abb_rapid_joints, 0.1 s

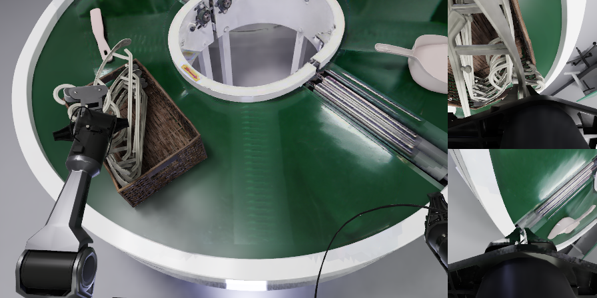R joints -14 45 -39 -1 51 62, 203 -366 189, 62 -19 -76, 78 27 56, 5. L joints 0 100 -89 31 59 -28, 436 378 215, 52 50 -69, -38 86 33, 10. Camera 3 10 879, 48 7 -87, 1 -100 -7
T_ROB_R: MoveAbsJ [-14.4,44.9,-39.2,-0.8,50.9,61.6], vmax, fine, tool0;
T_ROB_R: g_MoveTo 5.4;
T_ROB_L: MoveAbsJ [-0.3,100.3,-88.8,30.7,58.8,-28.2], vmax, fine, tool0;
T_ROB_L: g_MoveTo 9.7;

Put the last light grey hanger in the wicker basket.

T_ROB_R: g_MoveTo 5.6;
T_ROB_L: MoveAbsJ [0.0,100.9,-89.1,34.1,59.9,-29.5], vmax, fine, tool0;
T_ROB_L: g_MoveTo 0.0;
